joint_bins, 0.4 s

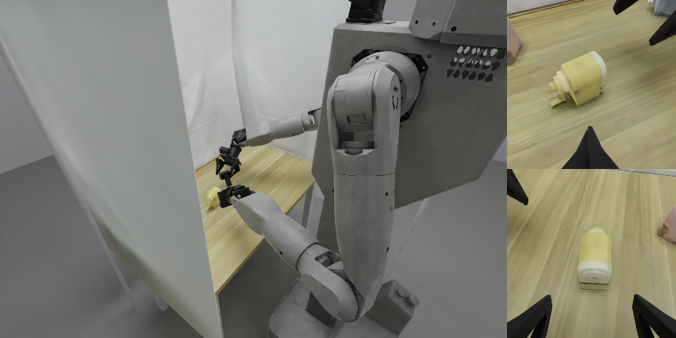R joints -42 -25 64 62 -19 3 62, 591 45 120, -16 82 -55, 98 19 0, 67. L joints -20 19 -11 -112 10 34 6, 477 158 123, 75 -31 -58, -38 -93 0, 0. Torso joints -205. Base. Head 0 64. Camera -123 733 826, 50 -65 -57, -79 -61 0

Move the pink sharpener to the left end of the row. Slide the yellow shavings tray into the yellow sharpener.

128 128 128 128 127 128 128 189 128 128 128 128 128 128 128 0 128 128 128 128 128 128
